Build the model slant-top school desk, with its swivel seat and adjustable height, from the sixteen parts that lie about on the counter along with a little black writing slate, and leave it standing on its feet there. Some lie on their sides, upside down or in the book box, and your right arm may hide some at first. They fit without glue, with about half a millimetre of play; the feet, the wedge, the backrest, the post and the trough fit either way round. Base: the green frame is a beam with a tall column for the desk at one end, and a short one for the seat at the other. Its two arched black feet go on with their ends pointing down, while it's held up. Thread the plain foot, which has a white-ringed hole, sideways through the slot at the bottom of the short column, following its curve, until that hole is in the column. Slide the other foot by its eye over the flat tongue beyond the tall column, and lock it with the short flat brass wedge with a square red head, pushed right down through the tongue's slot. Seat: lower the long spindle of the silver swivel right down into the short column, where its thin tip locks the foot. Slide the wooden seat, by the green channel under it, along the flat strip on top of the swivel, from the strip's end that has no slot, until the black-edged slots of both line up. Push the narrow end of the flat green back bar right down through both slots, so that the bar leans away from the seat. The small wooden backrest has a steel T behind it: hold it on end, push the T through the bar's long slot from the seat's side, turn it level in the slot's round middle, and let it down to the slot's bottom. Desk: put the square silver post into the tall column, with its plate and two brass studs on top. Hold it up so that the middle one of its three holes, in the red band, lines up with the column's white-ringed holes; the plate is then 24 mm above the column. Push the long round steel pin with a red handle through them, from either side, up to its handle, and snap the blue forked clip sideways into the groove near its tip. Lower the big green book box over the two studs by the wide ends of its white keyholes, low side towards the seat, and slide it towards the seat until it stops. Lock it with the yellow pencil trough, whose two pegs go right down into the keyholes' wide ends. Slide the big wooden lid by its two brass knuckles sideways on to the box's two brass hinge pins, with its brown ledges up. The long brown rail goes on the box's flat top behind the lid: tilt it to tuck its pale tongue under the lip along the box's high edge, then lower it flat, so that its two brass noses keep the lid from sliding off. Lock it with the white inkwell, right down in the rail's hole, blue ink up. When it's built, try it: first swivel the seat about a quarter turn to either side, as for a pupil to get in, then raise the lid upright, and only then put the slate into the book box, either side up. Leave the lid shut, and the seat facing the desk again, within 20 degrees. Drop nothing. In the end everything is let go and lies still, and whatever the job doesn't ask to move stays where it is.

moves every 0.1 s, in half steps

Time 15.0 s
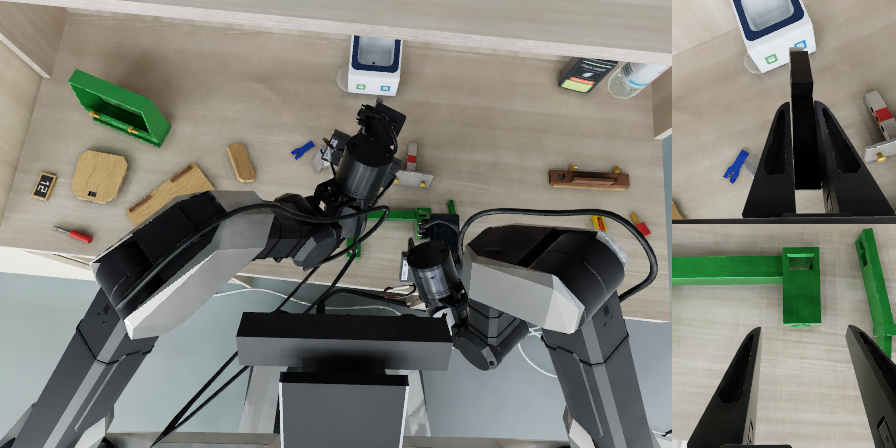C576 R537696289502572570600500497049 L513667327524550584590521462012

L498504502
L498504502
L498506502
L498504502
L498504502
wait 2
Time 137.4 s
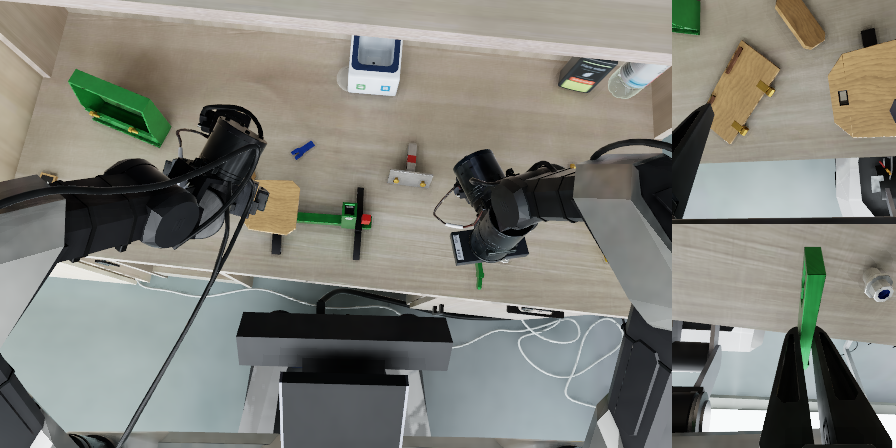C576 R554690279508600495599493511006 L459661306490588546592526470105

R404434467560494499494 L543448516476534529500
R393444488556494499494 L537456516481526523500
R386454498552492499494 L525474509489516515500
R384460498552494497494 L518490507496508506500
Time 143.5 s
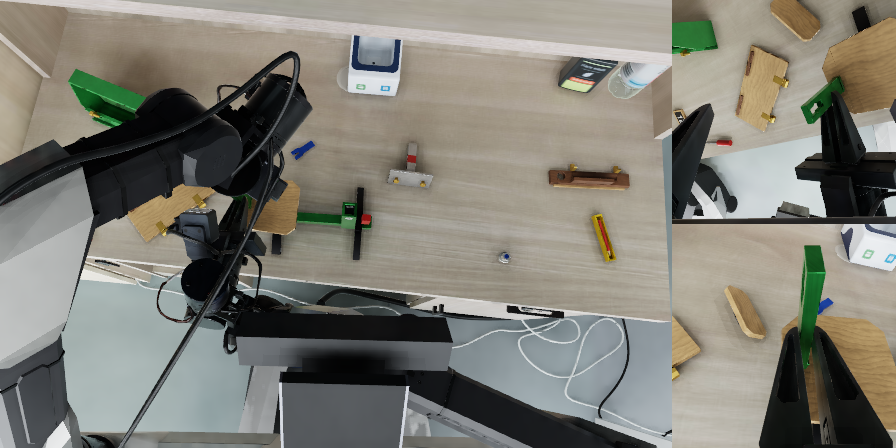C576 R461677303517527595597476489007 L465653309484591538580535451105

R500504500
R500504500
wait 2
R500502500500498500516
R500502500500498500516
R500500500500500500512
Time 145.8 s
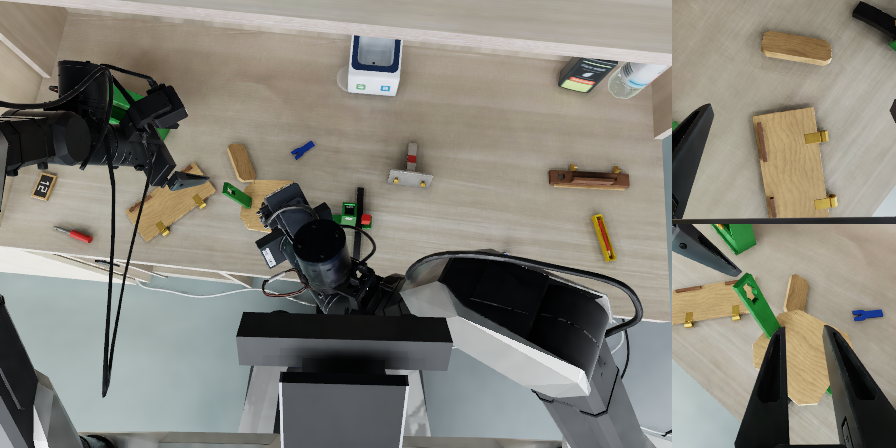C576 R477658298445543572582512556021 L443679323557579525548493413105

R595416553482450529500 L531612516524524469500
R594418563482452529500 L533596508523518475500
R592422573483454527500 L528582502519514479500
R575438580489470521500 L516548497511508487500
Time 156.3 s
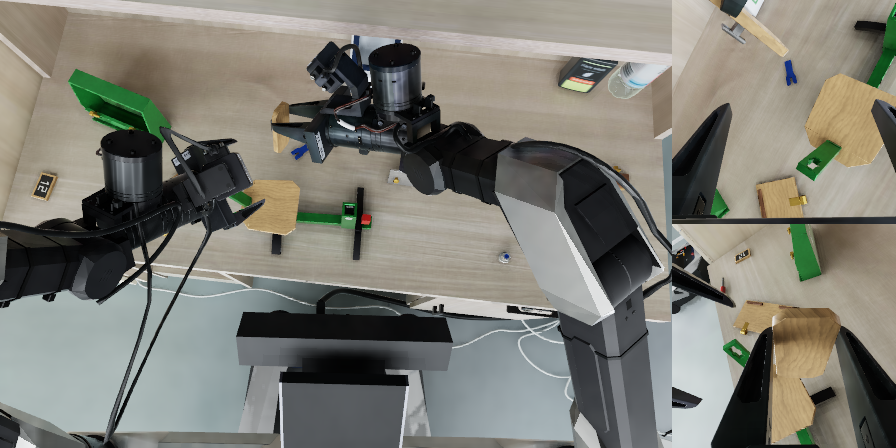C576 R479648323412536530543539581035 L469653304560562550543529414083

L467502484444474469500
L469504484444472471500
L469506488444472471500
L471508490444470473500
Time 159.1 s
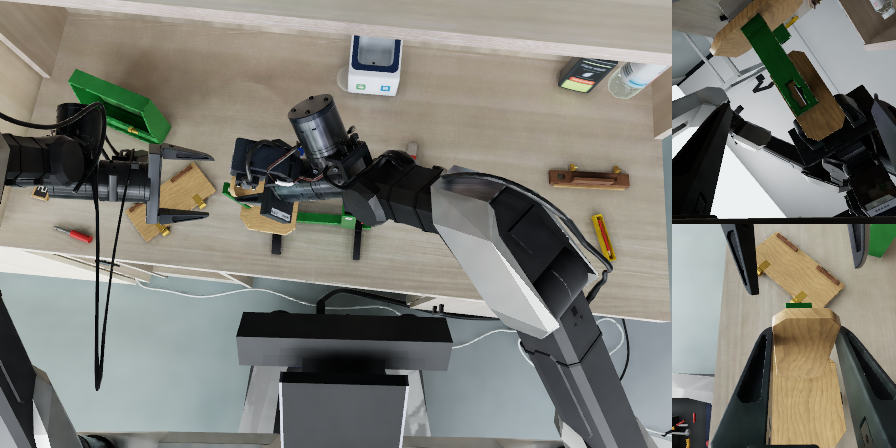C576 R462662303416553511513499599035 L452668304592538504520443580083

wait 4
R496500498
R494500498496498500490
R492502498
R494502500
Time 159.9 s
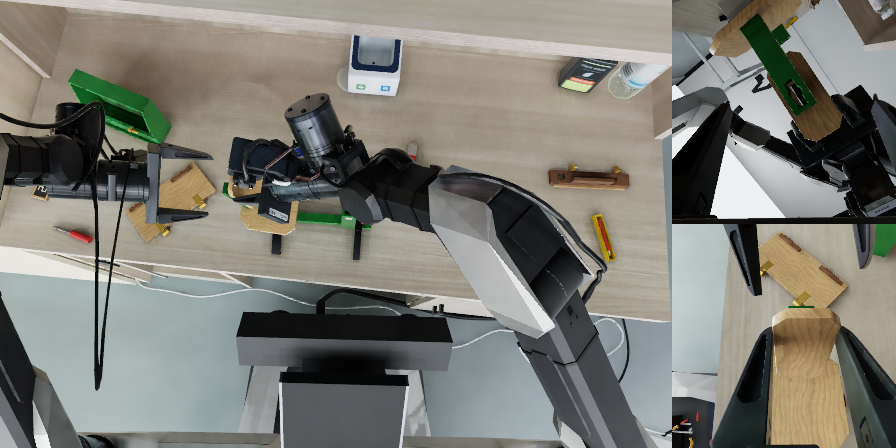C576 R462662302416554510512500599035 L452668304592538505520443580083

R496502500
hold
hold
hold
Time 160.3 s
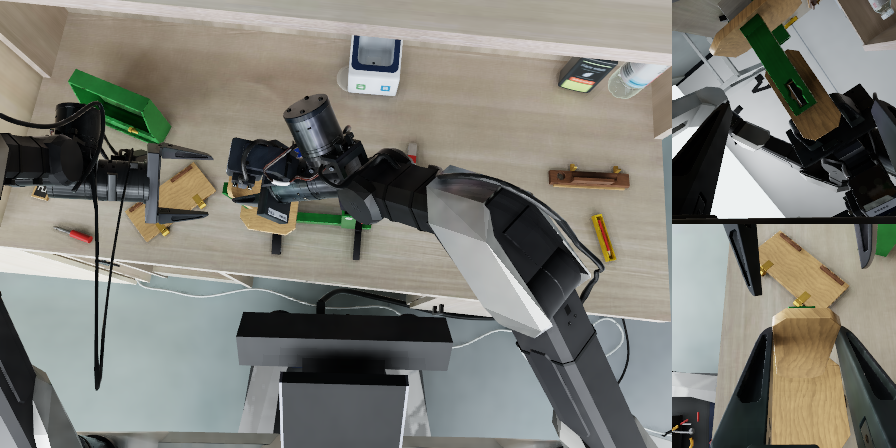C576 R461663302416554510512500599035 L452668304592538505520443580083

hold
R498498500500498502490
R498498502502498502490
R496502504
R494506502500500498490
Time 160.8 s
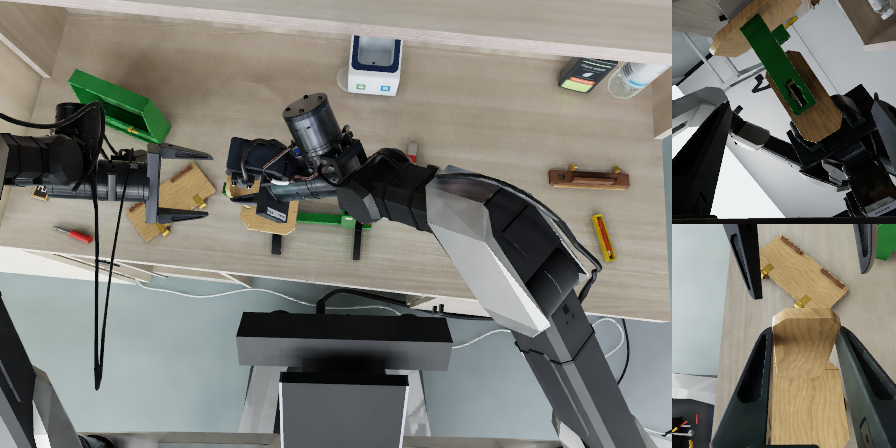C576 R461663303416553509511500599035 L452668304592538505520443580083

R488506503
R484506501
R488504501
R488504501
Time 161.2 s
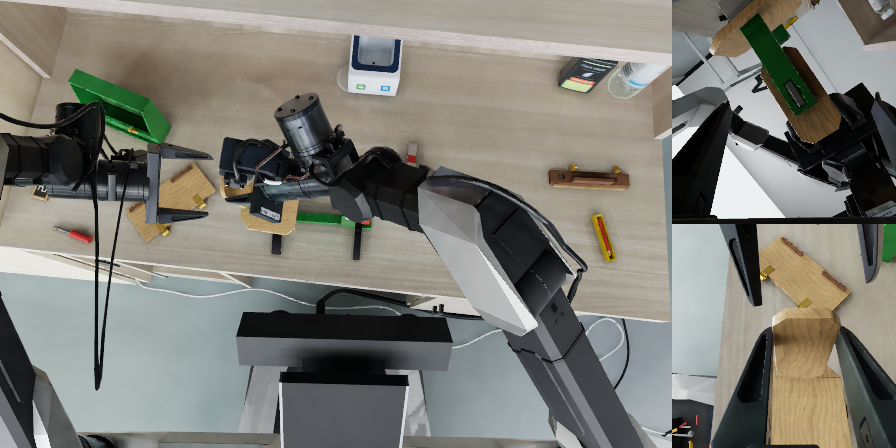C576 R458663303416554509511501599035 L452668304592538505520443580083

R488504503
R488504503
R492504500
R496504500
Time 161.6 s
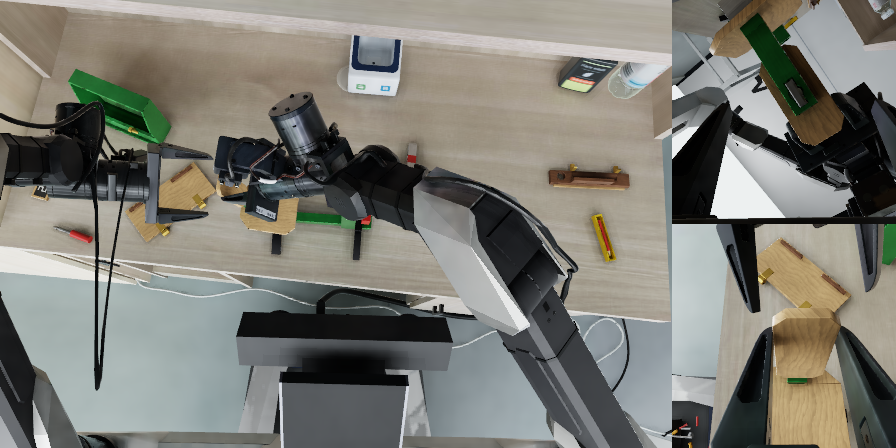C576 R457664303416554509511501599035 L452668304592538505520443580083

R498504498
R498504498
R498504498
R498504498
R500504498
R500504498
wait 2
R502498498512498499490
R506494496524496497490
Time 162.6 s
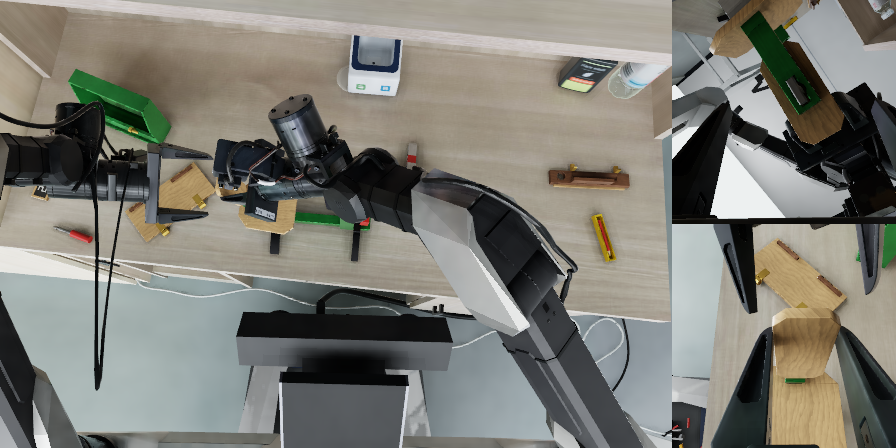C576 R457664303417554512510495599035 L452668304592538505520443580083

R506494492530492496490
R504490494532490496490
R504492496532490496490
R500500500500500500490
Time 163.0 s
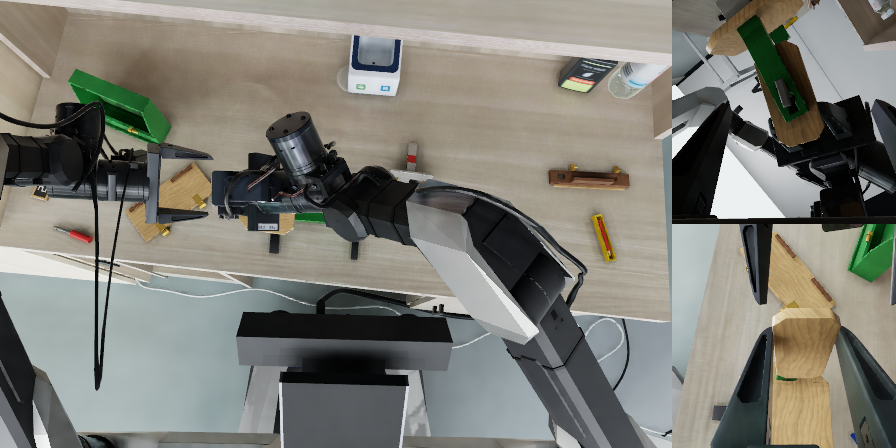C576 R456665300417554515503478597035 L452668304592538505520443580083

R500500500500500500490
R500498502506498500490
R504496502
R504496504
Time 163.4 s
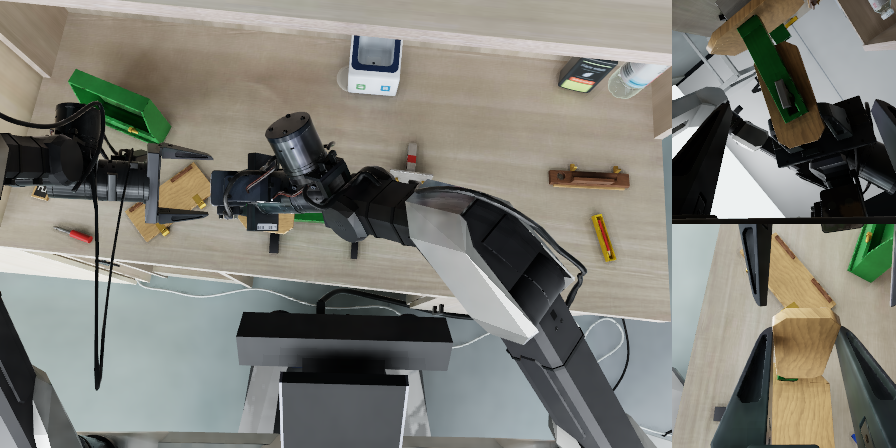C576 R456665300417554515503477597035 L452668304592538505520443580083

R507494510490504501490
R509492514480508503490
R509492516480508503490
R511488519476510503490
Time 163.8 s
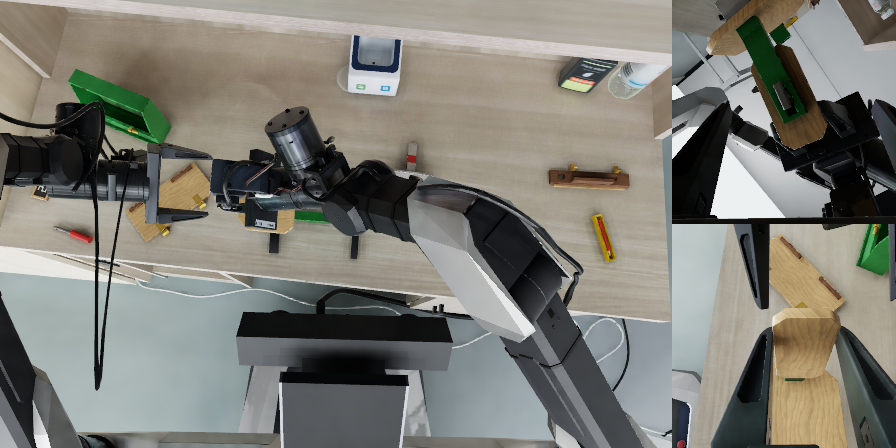C576 R456665301417555512507490599035 L452668304592538505520443580083

R511486521470514504490
R511488519484510503490
R509492514
R506494508
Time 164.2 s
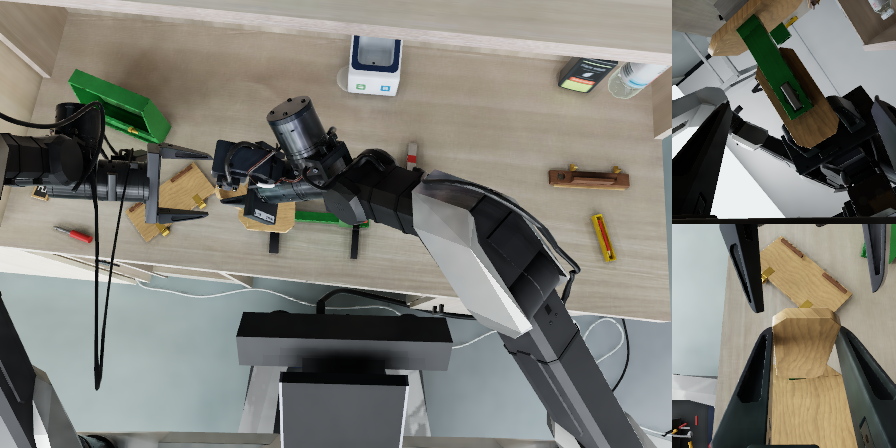C576 R457664302417555510512500599035 L452668304592538505520443580083

R506494508
R506494508
R506494508
R504496506
R502498504
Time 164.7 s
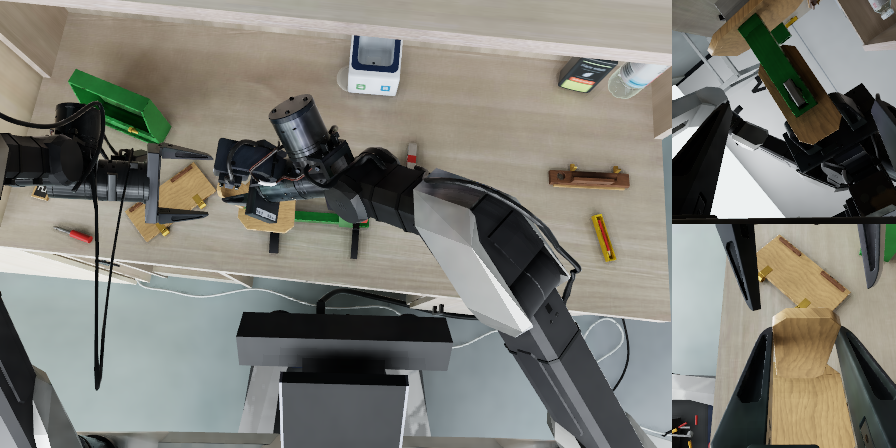C576 R457664303417555510512500599035 L452668304592538505520443580083

hold
hold
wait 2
R494500500500500506490
R488502501499500512490
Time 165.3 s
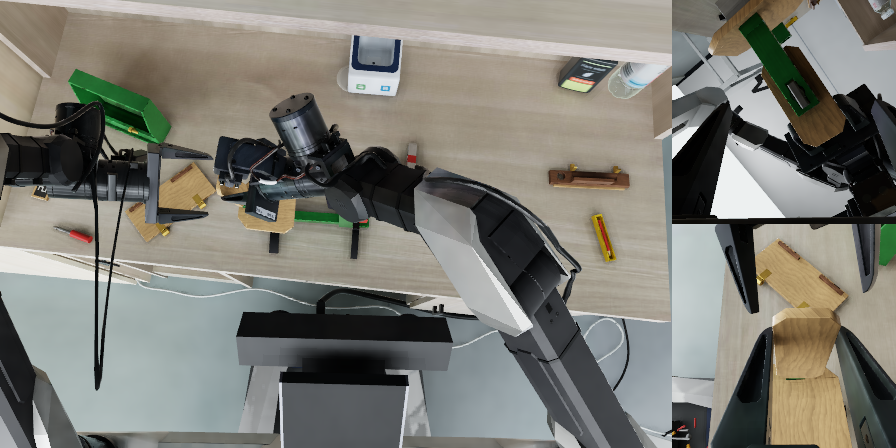C576 R457663303416552510512500599035 L452668304592538505520443580083

R490506499498502508490
R498508498
R498508494
R498506494
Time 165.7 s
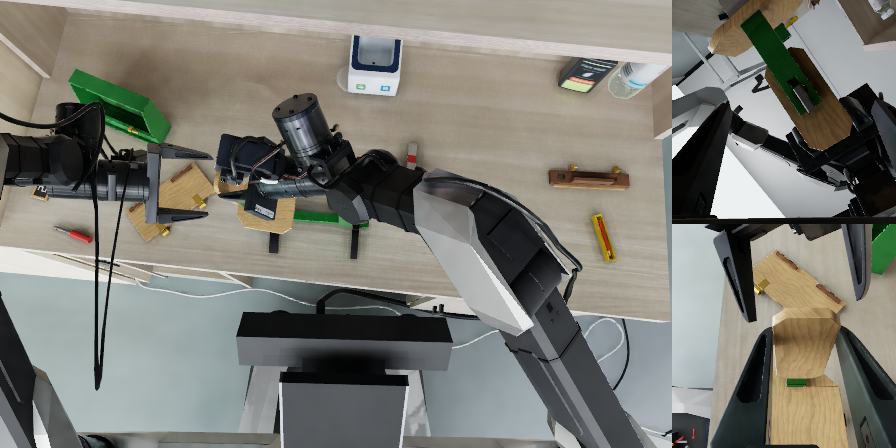C576 R456662304414550511513500599035 L452668304592538505520443580083

R498506494
R498506494
R498506496
R498506496
R500506498
R500506500
R500506498
R500504498
R500504498
R500504500
R500504500
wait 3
R502500498500502498490
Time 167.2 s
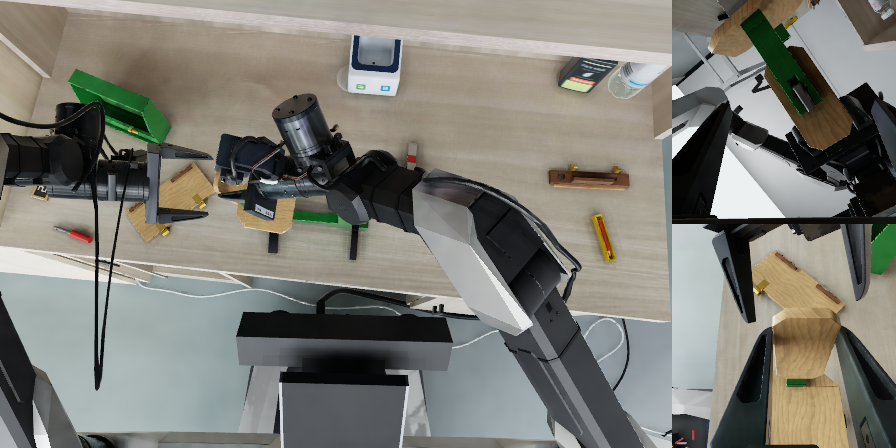C576 R456663304414550512514500599035 L452668304592538505520443580083

R504498496500508496490
R504498496512502495490
R498482496528492498490
R500480498534490498490
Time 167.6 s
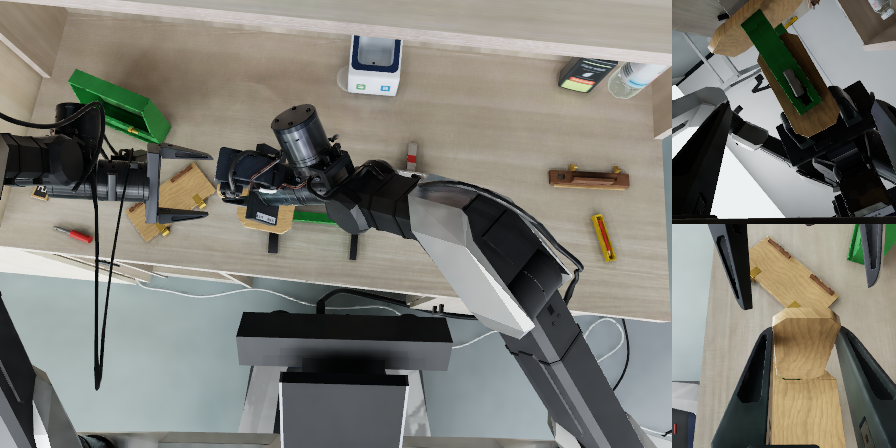C576 R457665303416553516513489599035 L452668304592538505520443580083

R500480498534492498490
R500480500534492498490
R500500500500500500490
R500500500500500500490
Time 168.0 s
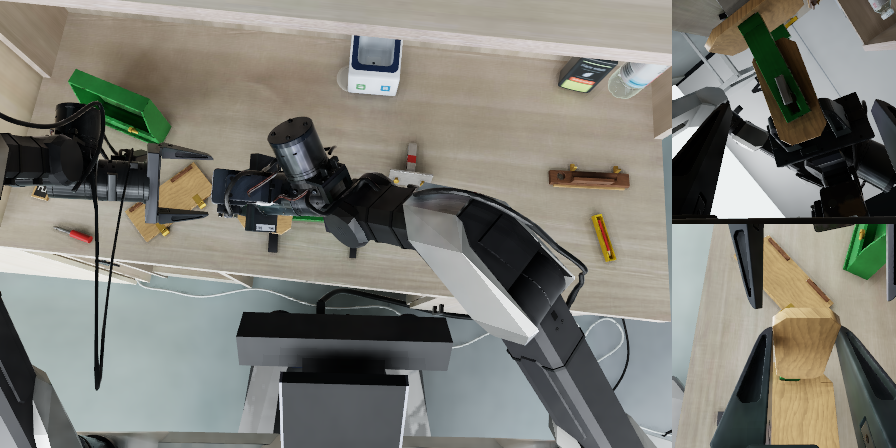C576 R456666301417552518508479597035 L452668304592538505520443580083

R502500502506498500490
R502496500506498500490
R502496502
R504490508492504502490
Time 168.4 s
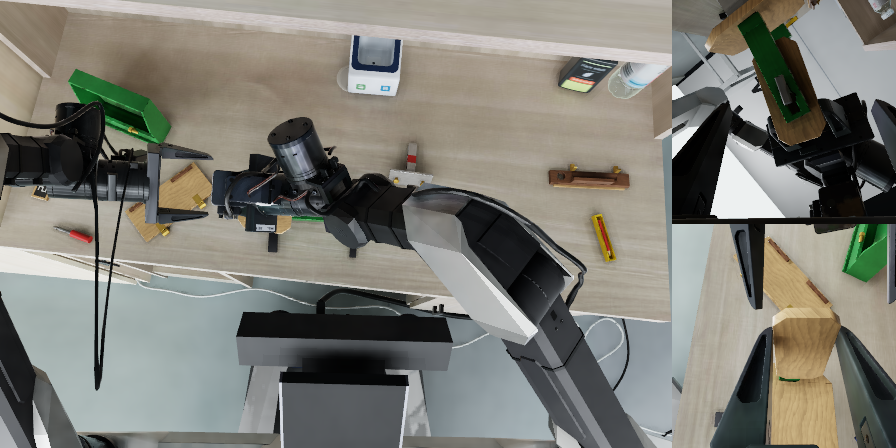C576 R456666301416552518508478597035 L452668304592538505520443580083

R507484514480508503490
R507482514480508505490
R509478516478510505490
R507470518472512508490
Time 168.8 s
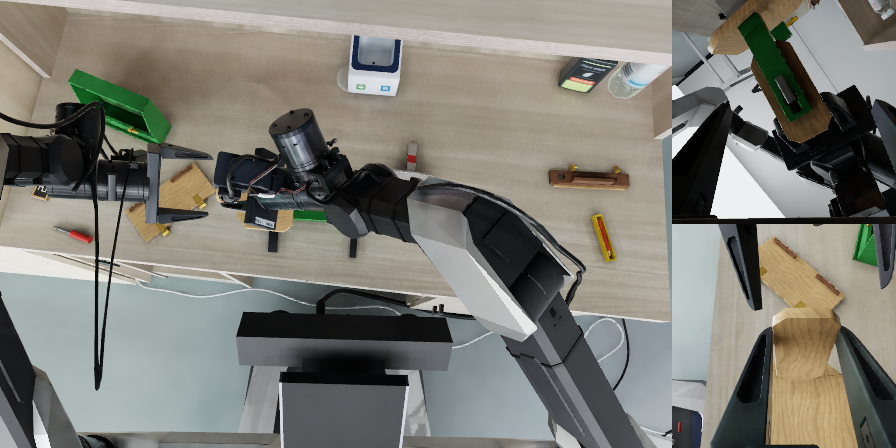C576 R457665302417554514514496599035 L452668304592538505520443580083

R505474516484508507490
R503478514
R500478506
R500478508
R500476508
R500476508
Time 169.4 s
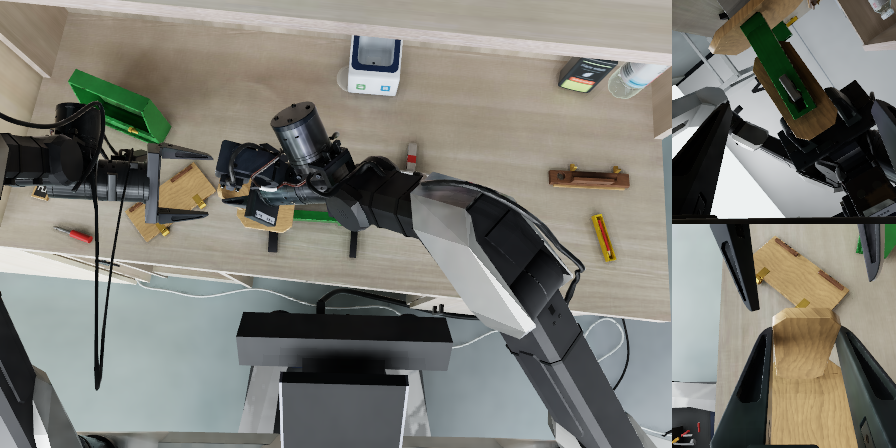C576 R457665303417554513516501599035 L452668304592538505520443580083

R500482506
R500486506
R500490504
R500496502
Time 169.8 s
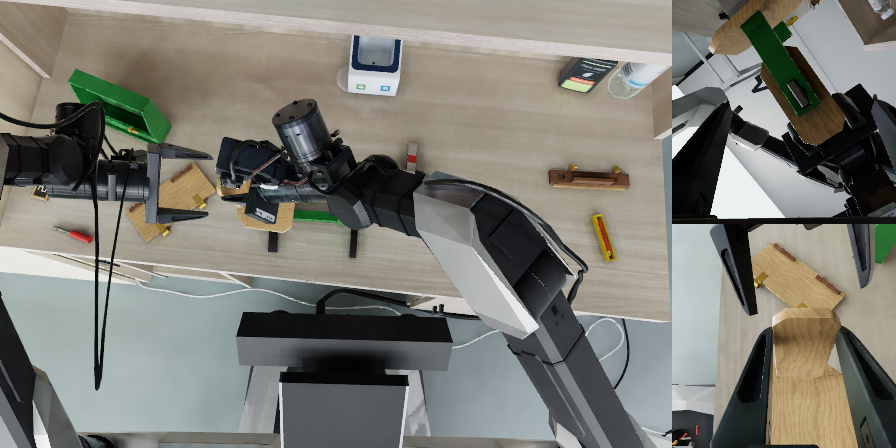C576 R457663303416552514517501599035 L452668304592538505520443580083

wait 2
R498502498
R494502496
R492504496
R490504497
R492502496
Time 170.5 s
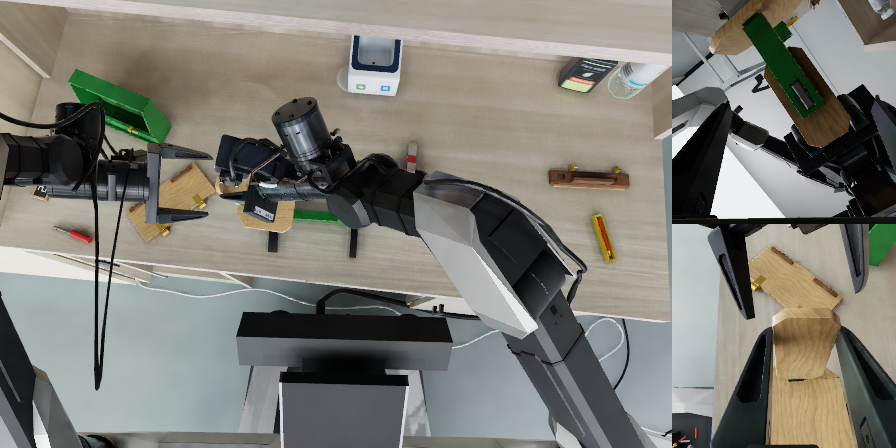C576 R457663304416552514517500599035 L452668304592538505520443580083

R492504496
R494504496
R494504496
R496504494
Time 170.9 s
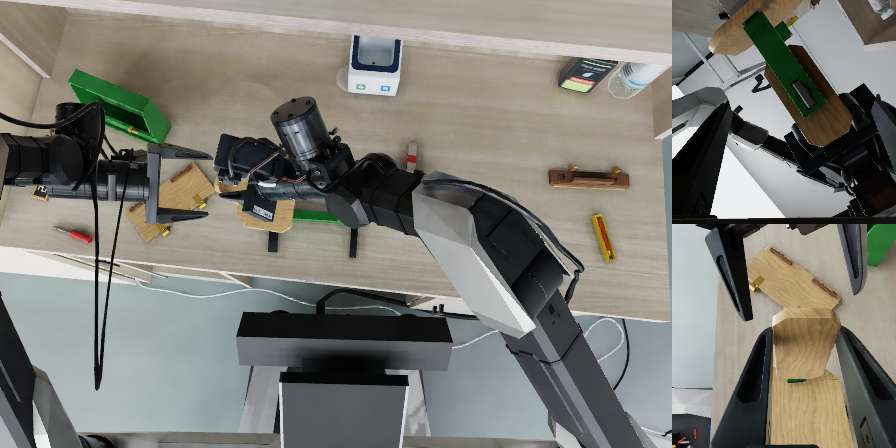C576 R457663304416552515517500598035 L452668304592538505520443580083

R496502494
R496502494
R496504494
R496502496
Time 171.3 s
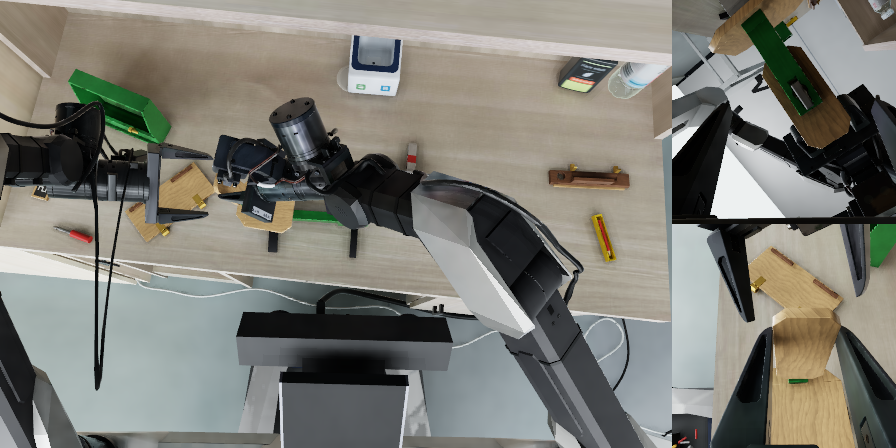C576 R456663304416552515517500598035 L452668304592538505520443580083

R498502496
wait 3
R500496500512496497490
R500494500526490495490
R500496496530488496490
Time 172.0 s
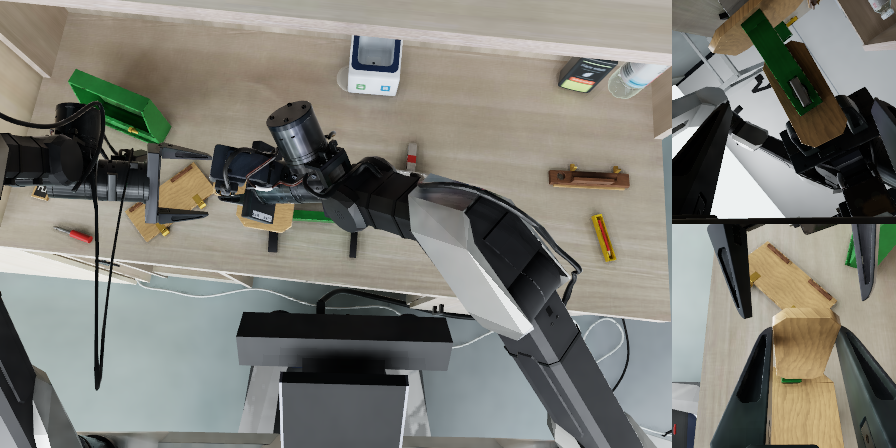C576 R456664304417553516514492599035 L452668304592538505520443580083

R500496496528490496490
R502498496524492497490
R500498496522494497490
R502498496522494497490
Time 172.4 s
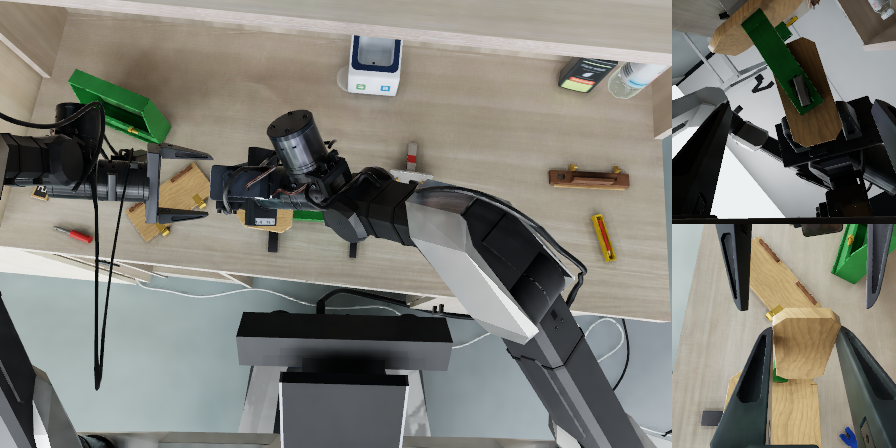C576 R456664303417552520507474596035 L452668304592538505520443580083

R502498496522494497490
R502500496526492497490
R502500496530492496490
R502502496532492496490
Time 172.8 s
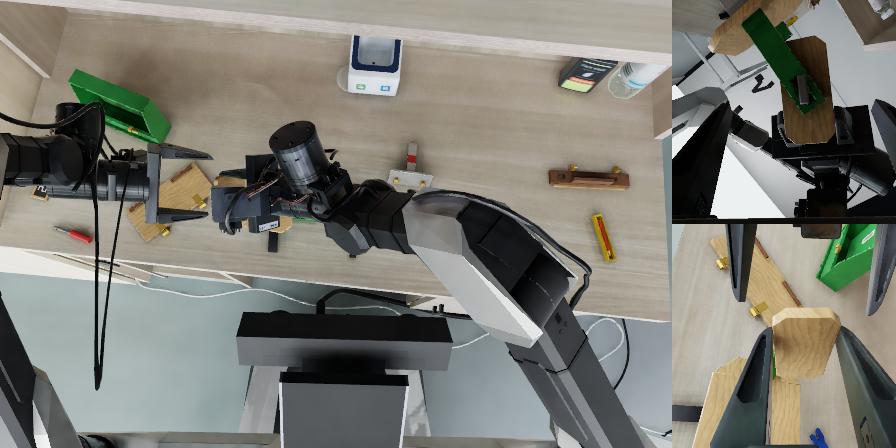C576 R456664303417550525501456590035 L452668304592538505520443580083

R502502494532490496490
R502502496532490496490
R502502496532492494490
R502502496534492494490
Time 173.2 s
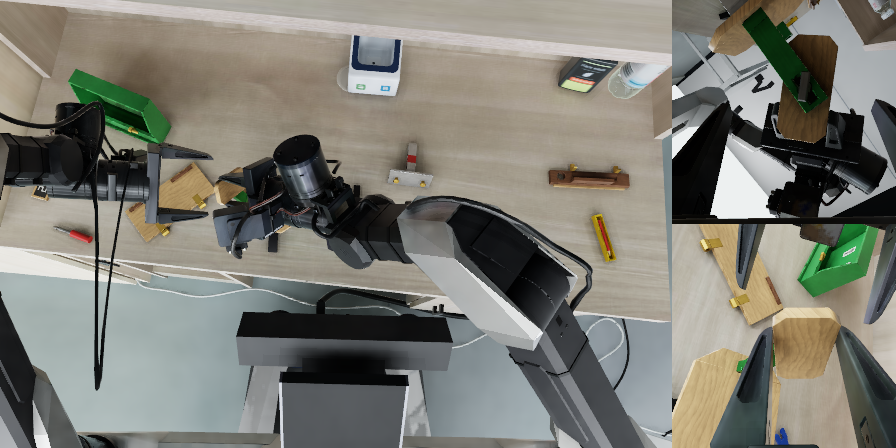C576 R456665302417546532492434575035 L452668304592538505520443580083

R502502494534490494490
R502506496532490494490
R502510496532490496490
R502512496534490496490
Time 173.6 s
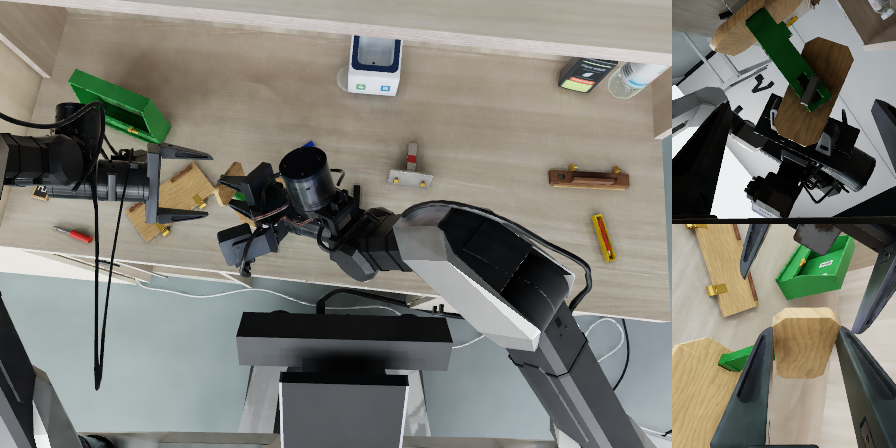C576 R456665301416540536485418555035 L452668304592538505520443580083

R502514494532492494490
R502512496532492494490
R504510498532490494490
R506510502532490494490
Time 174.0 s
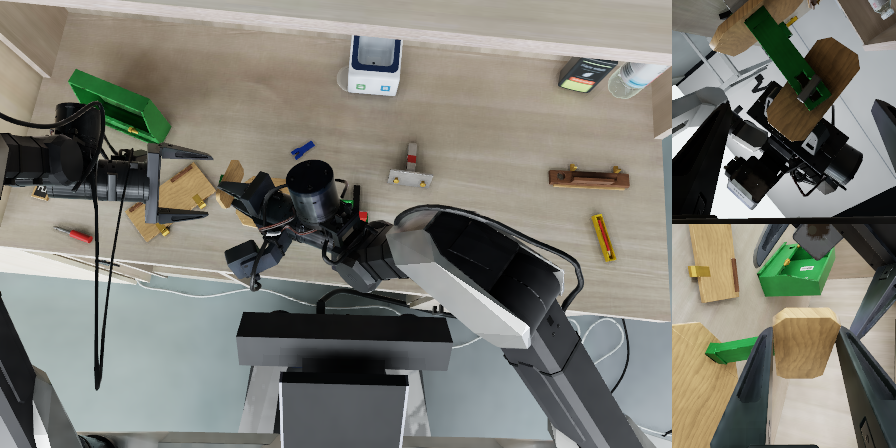C576 R457666301415535540478408533035 L452668304592538505520443580083

R506512504532490494490
R506512502530492494490
R506514502528492494490
R508512504526492497490
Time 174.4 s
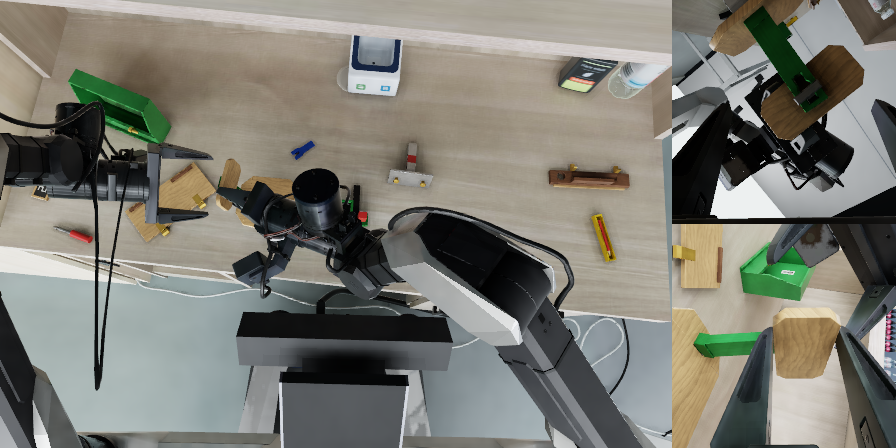C576 R456667300413529540473404511035 L452668304592538505520443580083

R508512504526494497490
R510518503516498497490
R508522502
R508520504
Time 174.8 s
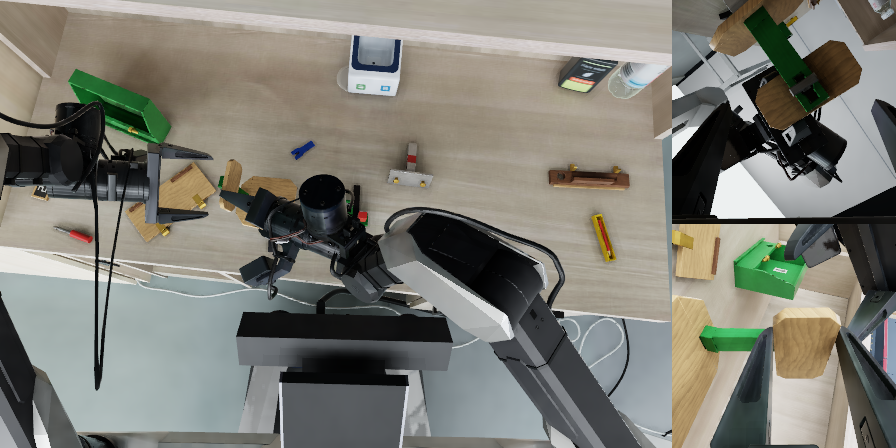C576 R457669300413526541472404501035 L452668304592538505520443580083

R508512504
R506506504
R504504504
R504502504
R504504504
R504502504
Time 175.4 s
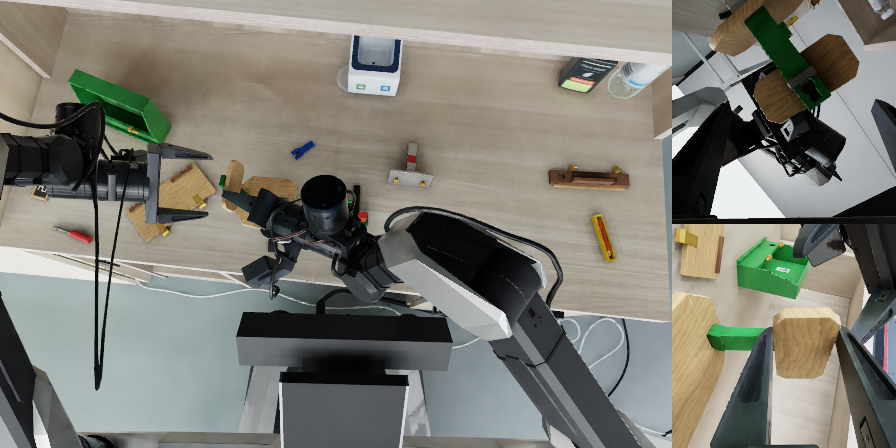C576 R458670301413526541472404501035 L452668304592538505520443580083

R504502502
R502504500
hold
hold
R500500500498500500514
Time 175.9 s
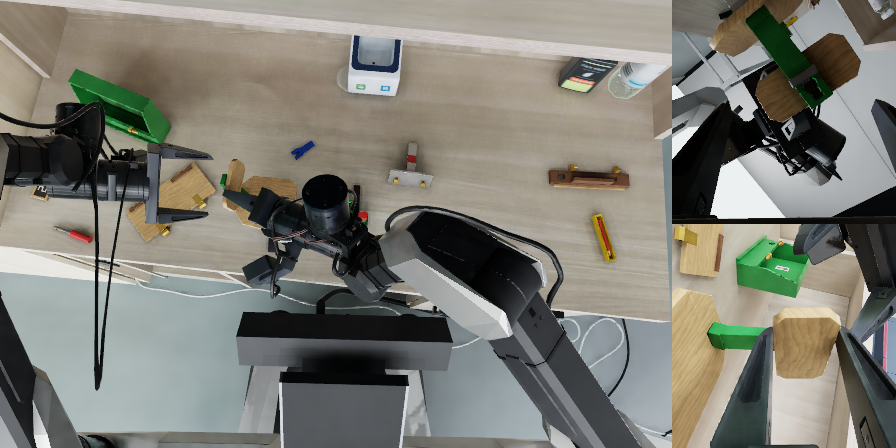C576 R458670301413525542472404501036 L452668304592538505520443580083

R500500500500500500511
R500500500500500500509
hold
hold
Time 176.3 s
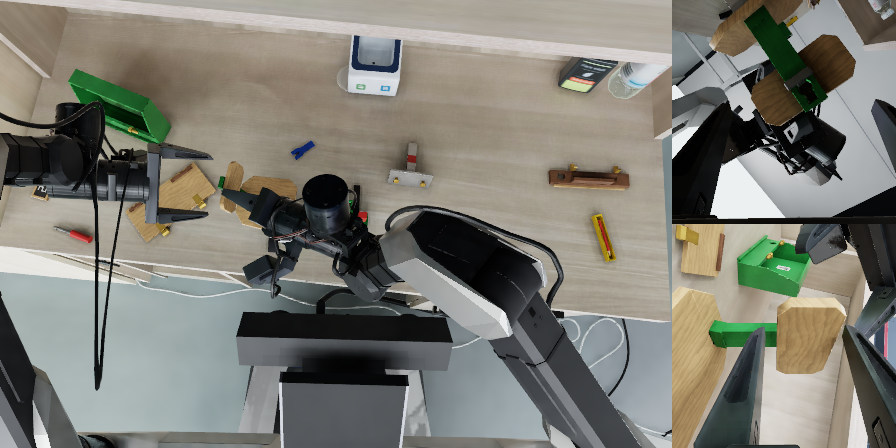C576 R458670301413526542472404501045 L452668304592538505520443580083

hold
R514494493
R525488487
R543482482498502500540
R553472483496506502540
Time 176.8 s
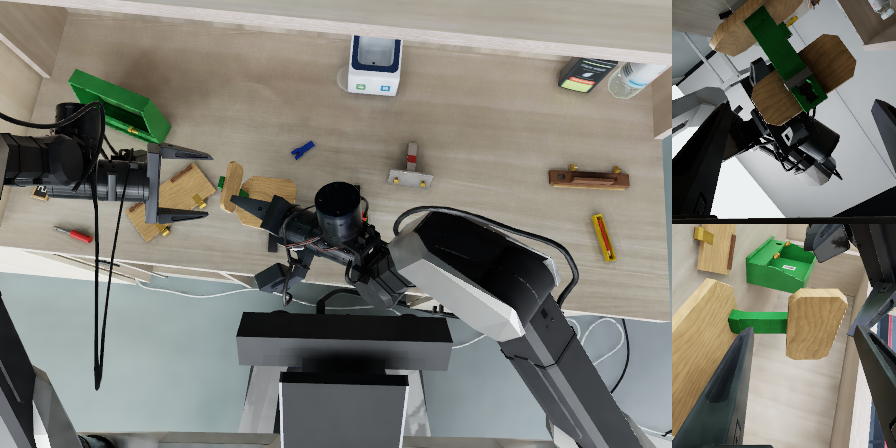C576 R464670297413527541471404503068 L452668304592538505520443580083

R563472482482516505540
R567472484468526506524
R579472482458534508511
R587466479455540513500
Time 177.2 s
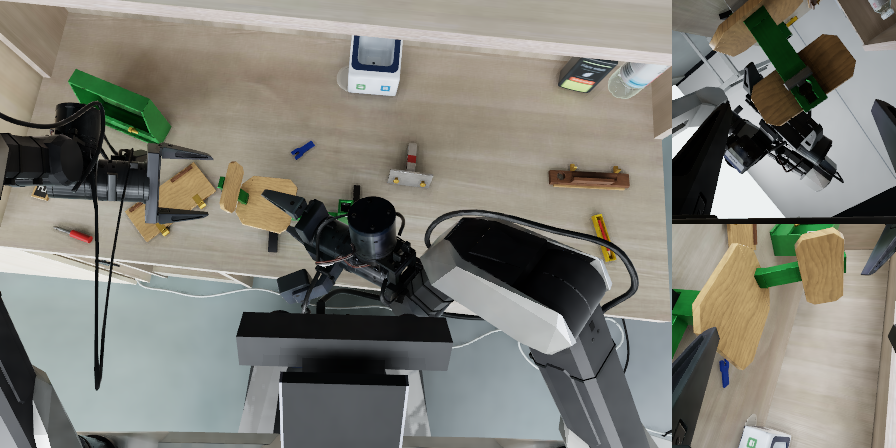C576 R478668294421536550479408533101 L452668304592538505520443580083

R593468479455544515500
R595470479455548517500
R593478481457550518500
R591482485459552518500
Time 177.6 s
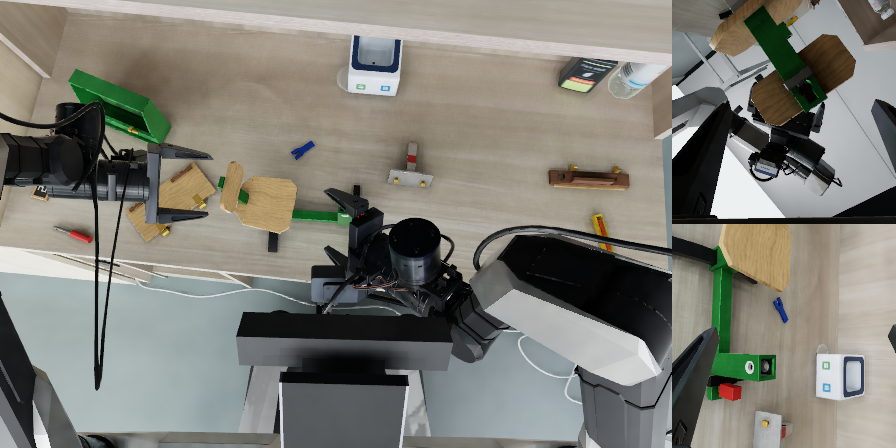C576 R496665290436547561508425565101 L452668304592538505520443580083

R586492493461554520500
R582498499463554522500
R576510506465556522500
R571518512467558522500
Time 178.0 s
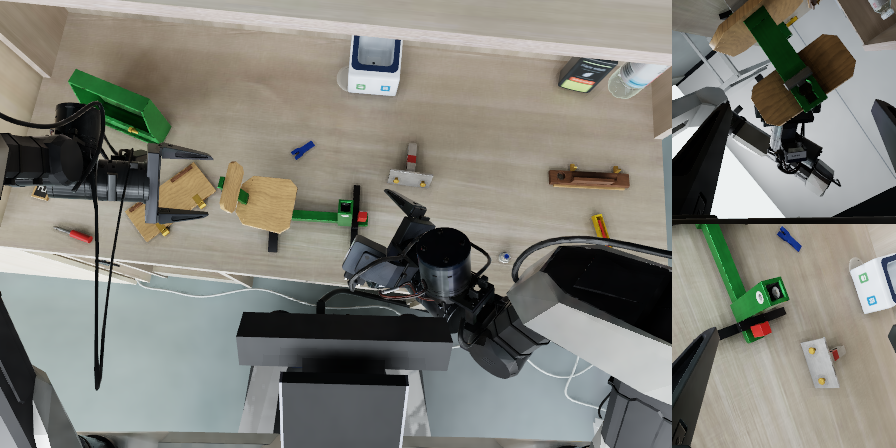C576 R512667290455556569547449572101 L452668304592538505520443580083

R561526521473560524500
R556536527475562523500
R548548535477562523500
R542558542479562523500
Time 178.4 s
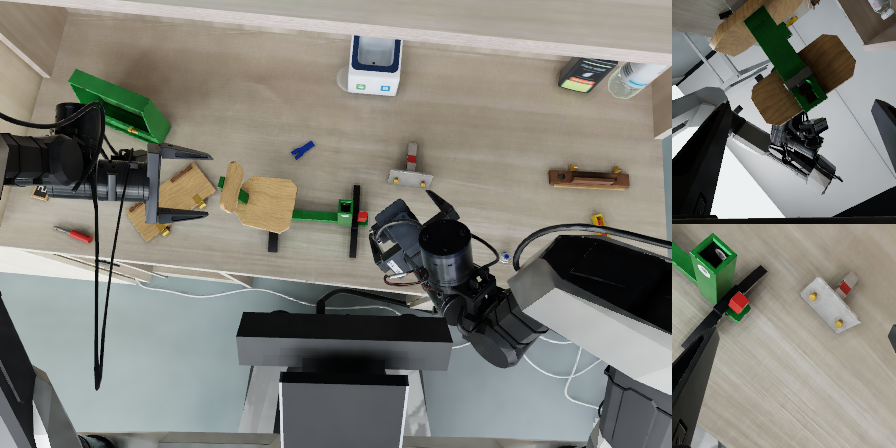C576 R523673296476562574583473549101 L452668304592538505520443580083

R533562550485564523500
R529568554489564523500
R521572555493560522500
R519572555495560520500
